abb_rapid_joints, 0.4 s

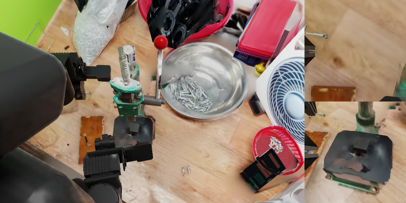R joints 23 -12 45 -110 -82 -10 -49, 239 45 78, 45 35 -82, -66 -49 -57, 5. L joints -6 24 -36 -96 -59 63 -79, 347 230 40, 0 -1 -100, -87 -49 0, 5. Camera 58 -206 947, 38 20 -90, 46 -89 0
T_ROB_R: MoveAbsJ [22.5,-11.6,45.5,-110.3,-82.4,-9.8,-49.3], vmax, fine, tool0;
T_ROB_R: g_MoveTo 5.4;
T_ROB_L: MoveAbsJ [-6.3,23.5,-35.6,-95.6,-59.3,63.3,-79.4], vmax, fine, tool0;
T_ROB_L: g_MoveTo 5.3;

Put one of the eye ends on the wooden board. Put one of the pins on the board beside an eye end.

T_ROB_R: MoveAbsJ [19.9,-11.9,50.0,-104.4,-86.5,-14.5,-40.8], vmax, fine, tool0;
T_ROB_R: g_MoveTo 0.0;
T_ROB_L: g_MoveTo 0.0;
